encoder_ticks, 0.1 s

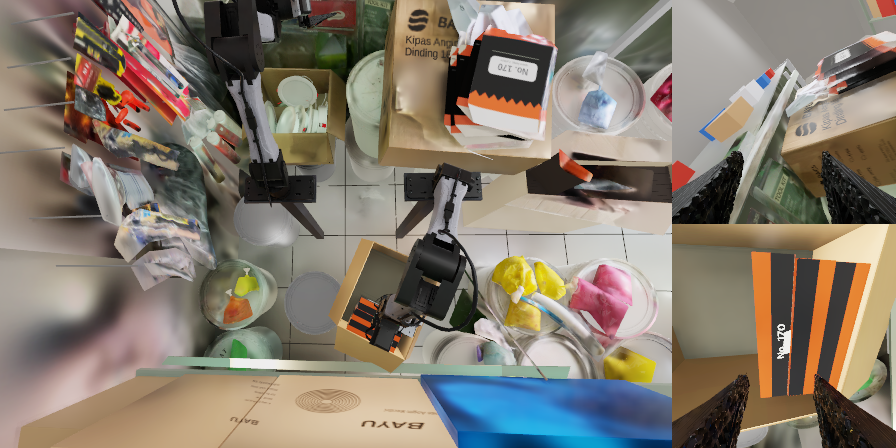R joints 157 148 73 -5 -2 -89, -374 -76 -199, -15 5 -99, -90 40 16, 52. L joints 2 123 71 45 84 47, 455 73 179, 12 -99 -1, -76 -9 -64, 61. Camera -259 4 850, 18 7 -98, 1 -100 -7
3840,3734,2878,1990,2031,1038,52,2066,3449,2859,2556,3005,2588,61

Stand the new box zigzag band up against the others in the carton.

3840,3703,2853,1939,2031,1032,52,2066,3449,2859,2556,3005,2588,62
